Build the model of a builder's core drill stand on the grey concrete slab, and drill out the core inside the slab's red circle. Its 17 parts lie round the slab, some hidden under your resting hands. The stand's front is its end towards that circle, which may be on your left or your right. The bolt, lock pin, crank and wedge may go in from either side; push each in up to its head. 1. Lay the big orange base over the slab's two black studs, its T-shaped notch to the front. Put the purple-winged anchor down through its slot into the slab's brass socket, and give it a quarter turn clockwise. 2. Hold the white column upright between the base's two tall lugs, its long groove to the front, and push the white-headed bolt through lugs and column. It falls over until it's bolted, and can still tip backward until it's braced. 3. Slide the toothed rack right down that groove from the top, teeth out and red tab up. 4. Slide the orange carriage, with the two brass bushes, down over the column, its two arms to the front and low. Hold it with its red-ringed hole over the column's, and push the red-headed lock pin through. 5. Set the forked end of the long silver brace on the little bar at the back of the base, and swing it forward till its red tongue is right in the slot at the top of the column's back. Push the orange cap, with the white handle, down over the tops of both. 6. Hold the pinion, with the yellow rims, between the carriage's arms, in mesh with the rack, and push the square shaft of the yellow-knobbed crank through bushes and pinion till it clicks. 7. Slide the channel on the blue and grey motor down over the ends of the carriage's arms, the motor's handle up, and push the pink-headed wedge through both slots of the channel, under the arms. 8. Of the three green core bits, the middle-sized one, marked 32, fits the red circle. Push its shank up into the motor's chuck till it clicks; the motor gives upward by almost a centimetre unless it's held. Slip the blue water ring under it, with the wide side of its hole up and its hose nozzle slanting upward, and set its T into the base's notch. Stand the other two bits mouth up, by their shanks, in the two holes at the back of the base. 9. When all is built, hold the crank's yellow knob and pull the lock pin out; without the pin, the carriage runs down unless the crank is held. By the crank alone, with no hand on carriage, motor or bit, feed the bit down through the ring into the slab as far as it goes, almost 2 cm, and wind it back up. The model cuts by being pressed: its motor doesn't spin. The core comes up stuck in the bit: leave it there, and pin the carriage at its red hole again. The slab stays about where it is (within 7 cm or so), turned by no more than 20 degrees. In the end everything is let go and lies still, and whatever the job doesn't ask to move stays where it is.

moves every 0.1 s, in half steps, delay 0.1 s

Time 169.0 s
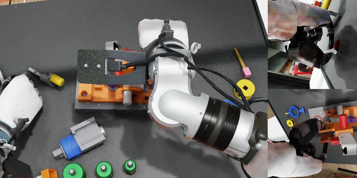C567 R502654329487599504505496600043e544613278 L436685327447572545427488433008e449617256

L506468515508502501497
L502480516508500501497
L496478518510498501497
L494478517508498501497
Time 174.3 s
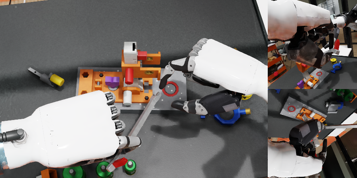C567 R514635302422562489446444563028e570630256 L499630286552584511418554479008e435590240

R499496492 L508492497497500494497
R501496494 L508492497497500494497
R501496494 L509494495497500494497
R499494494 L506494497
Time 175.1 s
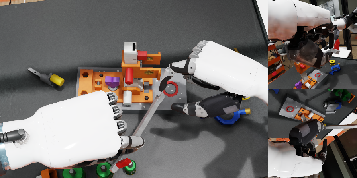C567 R514634301421560489447443563028e570630256 L500629286555583510420555478008e435590240

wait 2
R496506499498498500500
R492510499496498499500
R490514499494496499500
R488516498494496497500
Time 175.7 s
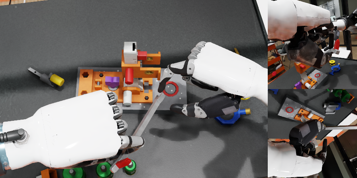C567 R513635300421560487447444563028e570630256 L500629286555583510420556478008e435590240

R488518498
R486518498
R486518498
R488516500
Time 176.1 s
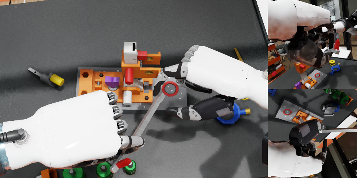C567 R511638300422560485445446564028e569630257 L500629286555583510420556478008e435590240

R492512501
R492514499
R490512499
R490510499
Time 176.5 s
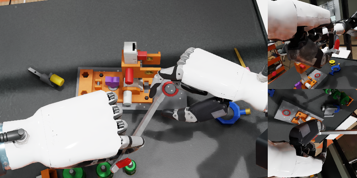C567 R510639300422560485445445563028e568631257 L500629286555583510420556478008e435590240

R490514499
R490516499
R492514499
R496510498
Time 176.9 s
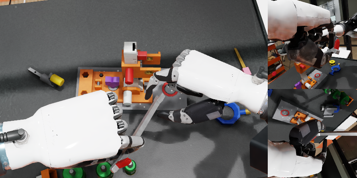C567 R508641300422561485445445564028e567632256 L500629286555583510420556478008e435590240

R496506498
R496504499500500500494
R496504499500500500494
R498504500
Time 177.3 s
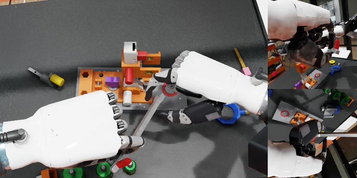C567 R508641300422561485446445564022e567632256 L500629286555583510420556478008e435590240

hold
hold
hold
R498500500500500500481
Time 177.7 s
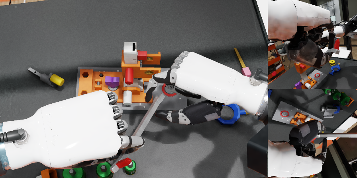C567 R508642300422561485445446564022e567632256 L500629286555583510420556478008e435590240

R498500500500500500481
hold
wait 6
L500502500500500500519
L502502500500500500519
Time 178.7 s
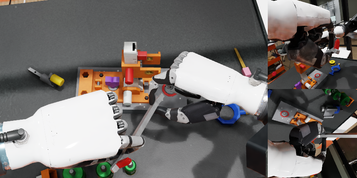C567 R508642300422561485445446564007e566632256 L500629286555583510420556478008e435590240

L500502500500500500512
L500500500
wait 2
R502506502494502501498
R501514504490504503498
R501518506483504504498
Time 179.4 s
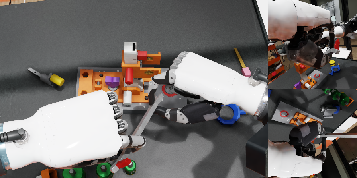C567 R508642300422560484446447565007e566632256 L500629286555583510420556478015e435590240

R499516506483504504498
R499512506482506502498
R499510504482506502498
R499510504482506502498
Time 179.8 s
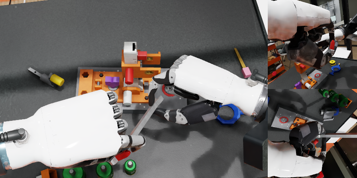C567 R508645301421558481449453572007e566632256 L500629286555583510420556478015e435590240

R498510502482506502498
R498512500480508501498
R498514500480508499498
R498512500480510501498
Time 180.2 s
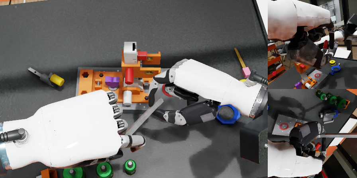C567 R507647301419555478453463580007e565634254 L500629286555583510420556478015e435590240

R496514499480512501498
R494516497479514505498
R494518499481516506498
R494520501483518508498
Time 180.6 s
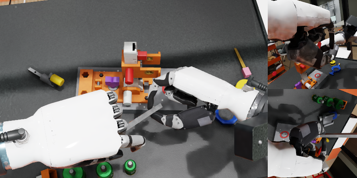C567 R506649301416549478461472588007e564636250 L500629286555583510420556478015e435590240

R494522501483520508498
R494522503484522512498 L498494502
R494520503486524514498 L493486505
R491522507490528517498 L491474509
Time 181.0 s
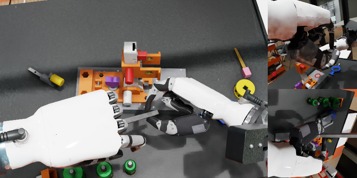C567 R505652301410541484473478594007e562638246 L500628286555583510420556478015e435590241

R491522507490530519498 L488468513
R489526511487532521498 L488466513
R488532515483532520498 L490466513
R491526509488520513498 L480462514489494489500
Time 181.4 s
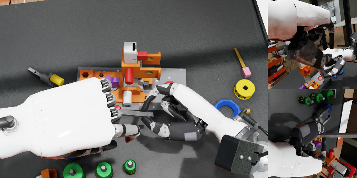C567 R502655303404528500495483598007e558640241 L498622289554583511420555479015e435589241

R496518501494508503498 L470460514481488477500
R499510496 L466468512472482470500
R497506494 L471478508470480470500
R497504494 L475484507468480470505
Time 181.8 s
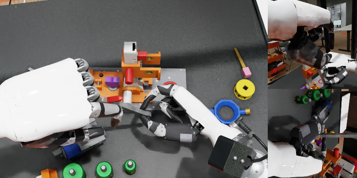C567 R502656305403526503499486599007e556641239 L493616291566575506432563463015e435588241

R495504495 L477488507468478470505
R497504496 L477488509468478470500
R497502496 L477490507468478470500
R496500498 L479492509468480470500
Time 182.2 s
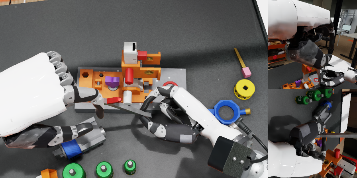C567 R502657304404526503499486599007e556641239 L489614293577564503447566447016e435589240

R496500498 L479496509467480472500
L481498510465480471500
L479498509465480471500
L480502512465480471505
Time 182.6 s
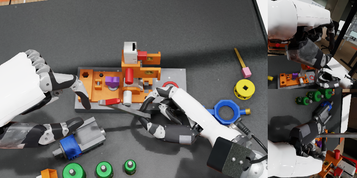C567 R502657304404527502499486599007e556641239 L485612294587549502467562428016e434590238

L480504512465478471505
L482510512463478473500
L482512514461480475500
L486520516461482475500
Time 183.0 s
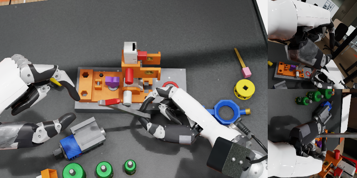C567 R502657304404527502499486599007e556641239 L483612296593537505483552416017e434590236

L486526516461480477500
L491546521458480481500
L497564526458480485500
L509580527464484495500
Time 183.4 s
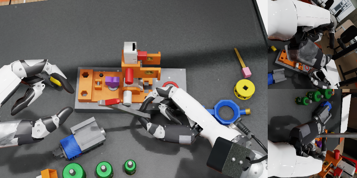C567 R502657304404527502499486599007e556641239 L482617300596526509499534406017e434592236

L515588526473488505500e502534518
L516574514483494508500e502530512
L520562515491498509500
L526552517497498510500
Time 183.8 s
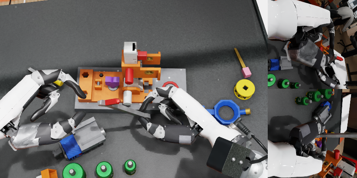C567 R502657304404527502499486599007e556641239 L485631304595529511505521402017e434597240

L519548508495498509500
L518546504495498507500
L520544505495498505500
L524548503493498505500
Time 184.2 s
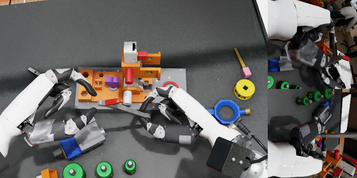C567 R502657304404527502499486599007e556641239 L488637305594531512506520402017e435600242

L516538500495498505500
L514534498494498503500
L517532496494500503500
L517530496494500503500
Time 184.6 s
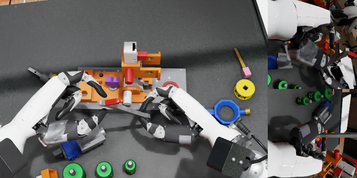C567 R502657304404527502499486599007e556641239 L491641307594531514508518402017e436602245

L515528494
L513526492494500501500
L515526490
L513526492
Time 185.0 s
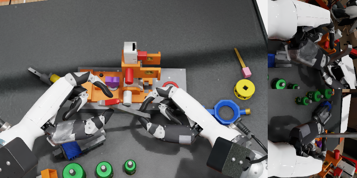C567 R502657304404527502499486599007e556641239 L492644308594531515511517402017e437604246

L513522490
L507518489496502503500
L503516490
L503514488496504503500
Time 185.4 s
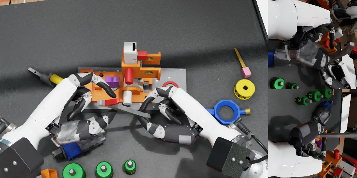C567 R502657304404527502499486599007e556641239 L493645308594531516511516402017e437604246

L503514488
L503512488
L503508492
L503506492
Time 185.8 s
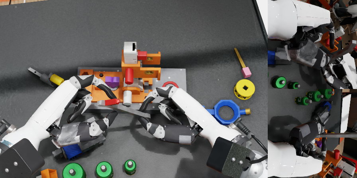C567 R502657304404527502499486599007e556641239 L494646307594532514510515402017e437604246

L502502496
hold
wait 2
L504506501
L510510501500498498500
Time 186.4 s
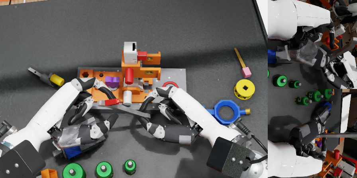C567 R502657304404527502499486599007e556641239 L494646306594533513509515401018e438605247

L514514502
L512514503
L514514504
L514514504
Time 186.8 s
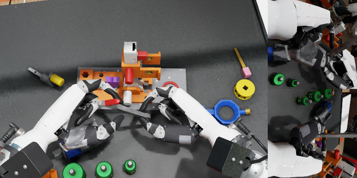C567 R502657304404527502499486599007e556641239 L497648307594531514510515402018e439607248

L508510503
L508510503
L508510503
L510508503
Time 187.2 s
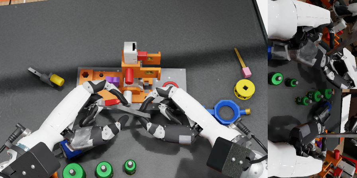C567 R502657304404527502499486599007e556641239 L499650307594532514510514402018e439608249

L508508503
L510510503
L510508503
L506504503
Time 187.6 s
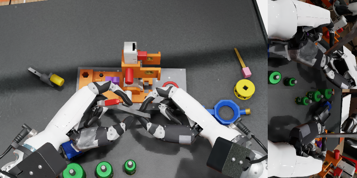C567 R502657304404527502499486599007e556641239 L501652307594532514510514402018e440609249

hold
L500500502500498500496
hold
hold
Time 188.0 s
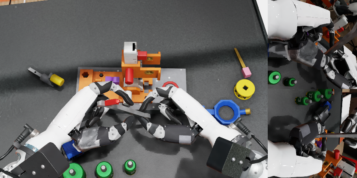C567 R502657304404527502499486599007e556641239 L500652307594532514510514402018e441609250

hold
hold
hold
L500498500502500498484
L500498502502500498484
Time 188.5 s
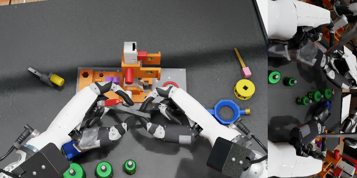C567 R502657304404527502498486599007e556641239 L500652307594532515511514402007e441610250

hold
hold
hold
hold
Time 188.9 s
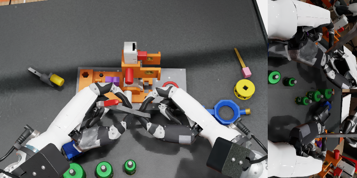C567 R502657304404527503499485599007e556641239 L501652307594532515510515402007e441610250

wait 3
R500500500500500500520
R500500500500500500520
R502500500500500500512
hold
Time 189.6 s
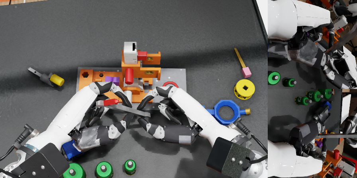C567 R502657304404527502499486599015e556641239 L500652308594531515511515402007e441610250

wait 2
R508494501 L493504505497502506498
R512486500 L487506510495502511498
R520478501 L480508512494504515498
R524476501 L476510511492502517498
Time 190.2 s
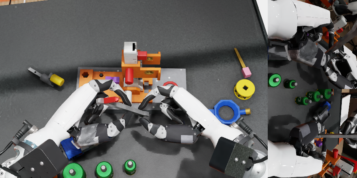C567 R503654304404527502498485599016e557641238 L499651309592537512507515401007e440607250

R528474500 L475510507489504521498
R528472500 L471512506487506525498
R520482501 L467512504484510530498
R512492502 L465510504481510536498
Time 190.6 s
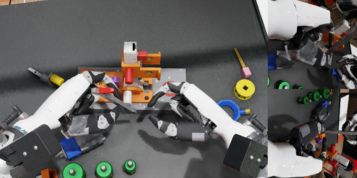C567 R507650304404526502498485599016e559641237 L495651310588548507501512401007e439602250

R506500501 L461508503481510542498
R506502501 L464508499478510544498
R504502501 L466508500478510544498
R504502501 L466506500480510544498
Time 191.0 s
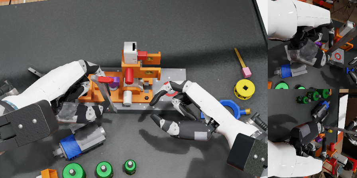C567 R507650303404526502498485599016e559641237 L489649312571570494491501400007e440593252

R504502501 L467504506482510546498
L470500512482508548498
L481512540490498535498
L486524565497486520498
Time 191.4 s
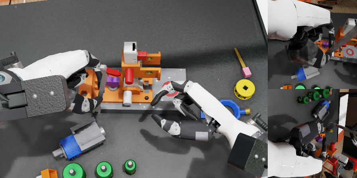C567 R508650304404526503499485599016e559641237 L486650315554583485485491401007e443590256

L489524571503482508498e527530538
L489520569506482499498e523538527
L492512565511484491498
L495510558511486489498
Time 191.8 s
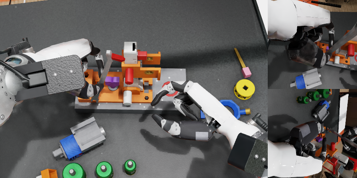C567 R508650304404526503499485599016e559641237 L486656322554583488493491401007e447594261

L494504550511488491498
L495498538509490493498
L494498530507492495498
L495500526505494495498
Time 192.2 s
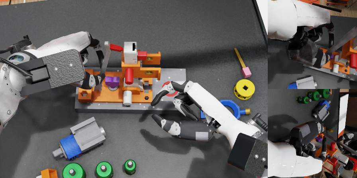C567 R508650304404526503499485599016e559641237 L486658328558581494497495400007e450599264

L495502524505496495498
L495502522505496495498
L493502521505494495498
L495502522504494497498
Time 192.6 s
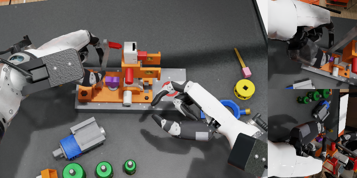C567 R508650304404526503499485599016e559641237 L486661330560580496498496400007e452602265

L494498519504496497498
L494496513
L493492509
L495492507
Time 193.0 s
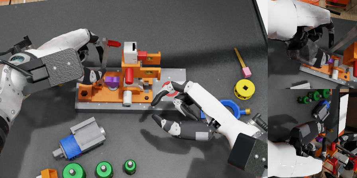C567 R508650304404526503499485599016e559641237 L486662332561579497499498400007e454604265

L495492507
L495492507
L497494506
L499494504
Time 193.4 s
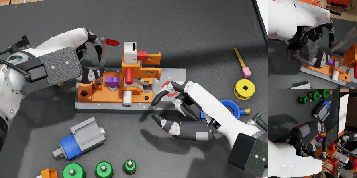C567 R508650304404526503499485599016e559641237 L485661332562579498499498400007e454604265

L499496504
hold
hold
hold
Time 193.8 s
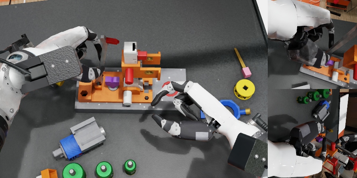C567 R508650304404526503499485599016e559641237 L485661333562579498500498400007e454604265

hold
L498504498500498500498
L498508498
L496512498500496500498
L495516495
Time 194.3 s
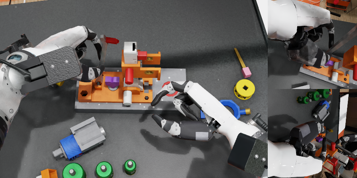C567 R508650304404526503499485599016e559641237 L485661333562579500501499400007e454604265

L495516495
L495516495
L495514495
L495514495
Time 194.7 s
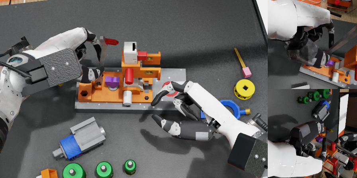C567 R508650304404526503499485599016e559641237 L485662333562579500502499400007e454605265

L497512496
L494512497
L497510496
L499512496
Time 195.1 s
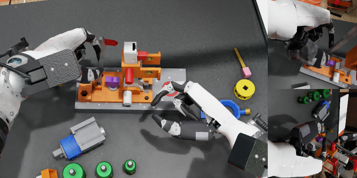C567 R508650304404526503499485599016e559641237 L485662333562578500501499400007e454605265

L499512494
L499512494
L497512494
L497514496
